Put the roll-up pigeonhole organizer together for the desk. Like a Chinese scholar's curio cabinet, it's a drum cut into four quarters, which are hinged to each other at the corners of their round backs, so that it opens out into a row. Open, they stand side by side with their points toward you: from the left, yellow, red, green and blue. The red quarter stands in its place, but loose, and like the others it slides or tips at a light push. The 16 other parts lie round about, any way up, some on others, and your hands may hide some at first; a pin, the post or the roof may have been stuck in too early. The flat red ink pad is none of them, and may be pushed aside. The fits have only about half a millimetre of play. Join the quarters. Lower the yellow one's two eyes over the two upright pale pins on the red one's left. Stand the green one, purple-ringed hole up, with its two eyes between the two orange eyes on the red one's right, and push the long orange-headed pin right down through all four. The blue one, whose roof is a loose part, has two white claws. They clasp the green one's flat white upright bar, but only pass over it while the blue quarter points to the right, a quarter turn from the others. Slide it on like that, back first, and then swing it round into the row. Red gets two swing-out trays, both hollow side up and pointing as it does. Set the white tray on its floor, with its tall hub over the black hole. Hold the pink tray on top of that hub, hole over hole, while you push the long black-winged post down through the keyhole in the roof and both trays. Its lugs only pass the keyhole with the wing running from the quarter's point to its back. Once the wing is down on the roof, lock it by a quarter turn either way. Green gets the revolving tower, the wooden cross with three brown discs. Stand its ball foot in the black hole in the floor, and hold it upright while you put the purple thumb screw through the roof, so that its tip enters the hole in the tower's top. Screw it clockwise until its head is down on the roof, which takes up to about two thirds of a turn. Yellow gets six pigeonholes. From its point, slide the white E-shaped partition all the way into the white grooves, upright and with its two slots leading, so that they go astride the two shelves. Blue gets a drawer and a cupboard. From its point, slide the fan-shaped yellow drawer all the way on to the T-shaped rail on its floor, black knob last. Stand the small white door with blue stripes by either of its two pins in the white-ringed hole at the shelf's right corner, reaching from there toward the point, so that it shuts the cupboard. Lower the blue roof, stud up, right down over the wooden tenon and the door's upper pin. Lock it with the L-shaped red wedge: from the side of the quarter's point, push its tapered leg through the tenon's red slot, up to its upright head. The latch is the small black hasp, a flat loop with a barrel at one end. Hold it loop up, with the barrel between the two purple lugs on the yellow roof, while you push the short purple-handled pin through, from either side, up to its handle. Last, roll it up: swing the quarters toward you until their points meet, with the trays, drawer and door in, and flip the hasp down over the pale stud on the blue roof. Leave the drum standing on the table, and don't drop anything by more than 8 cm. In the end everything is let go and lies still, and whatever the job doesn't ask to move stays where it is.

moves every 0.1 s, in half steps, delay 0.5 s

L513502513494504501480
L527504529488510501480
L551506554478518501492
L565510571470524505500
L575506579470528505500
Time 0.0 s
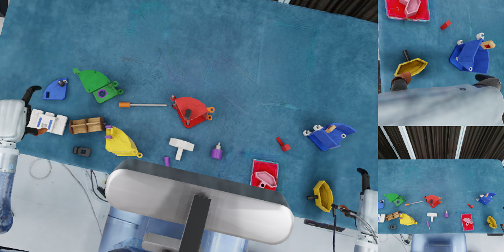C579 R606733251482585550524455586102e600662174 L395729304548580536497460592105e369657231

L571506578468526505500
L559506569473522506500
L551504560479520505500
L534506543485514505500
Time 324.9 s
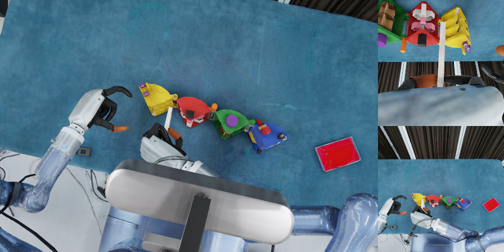C579 R480707288509564576401496515008e571652240 L454717301591542494507499600076e383645254

R475592518509510494496 L382508506522486534500
R478578513509508494496 L393508506520488532500
R484554510507504494496 L411508506516490527500
R484540504503502497496e458526485 L423506505515492521500
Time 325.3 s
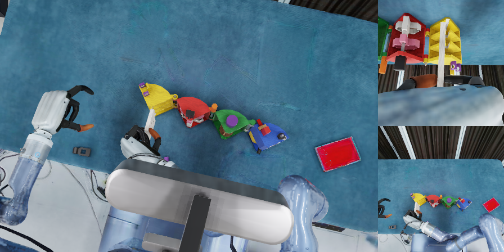C579 R468729292518558580402501522008e552673246 L429718302576564511500482598076e377643247

R490518502e472508494 L445506502510494516500
R493506497 L457506501507496513500
L480502501503498505500
L492502500
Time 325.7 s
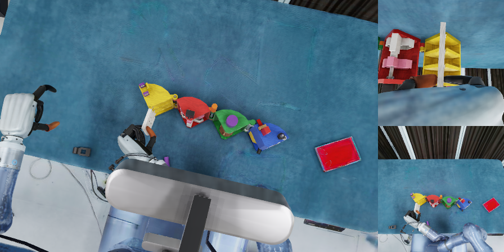C579 R464747297527551581404504529008e540688241 L406719304557577528497467594076e374646241

hold
hold
hold
hold
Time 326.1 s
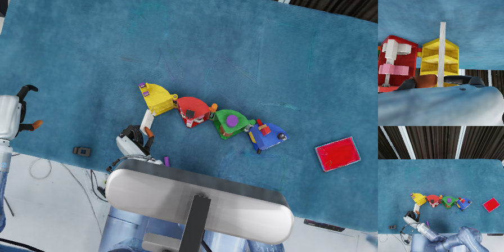C579 R462750297528550582405504530008e536691240 L396720305548580536498461592077e372649239

R503500503500502500496
R504498507498504500496
R505498511
R505498513
R505498513
R505496513
R503496514
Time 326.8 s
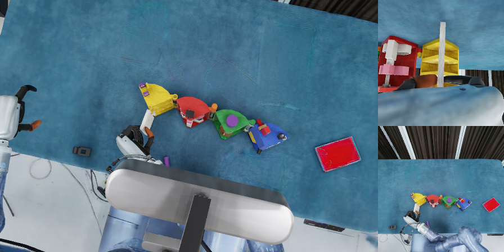C579 R462751297529550582405504531008e536691240 L395720305547580536498460592077e372649239

R505496513
R505498513
R505498515e494488508
R507498513e492488508
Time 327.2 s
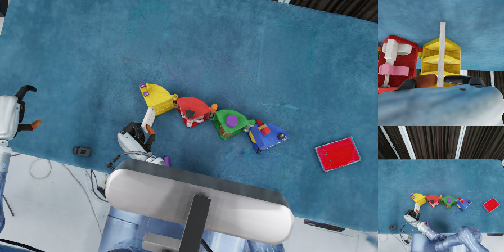C579 R463751299529551581405504532008e536690240 L395720305547580536498460592077e372649239

R507498513
R510498516
R509498514
R506498509
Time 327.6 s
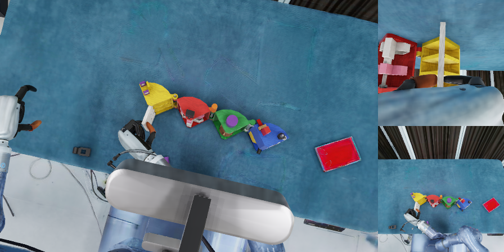C579 R463751301529551581405504531008e536690241 L395720305547580536498460592077e372649239

R505500505
R505500505
R503500505
R503500505
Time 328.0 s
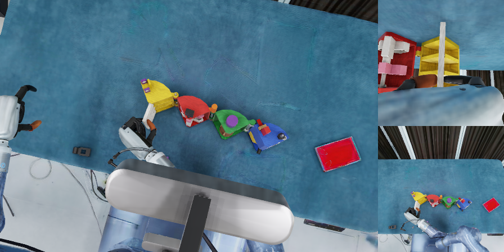C579 R464750303529551581405504531008e535688241 L395720305547580536498460592077e372649239

R503500503
hold
hold
hold
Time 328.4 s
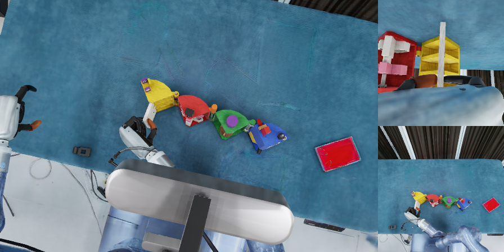C579 R464750303529551581405504531008e535688241 L395720305547580536498460592077e372649239

R500498500500502500496
R496498501500506500496
R494498499500508500496
R489500496500508500496
R492498500
R497498503
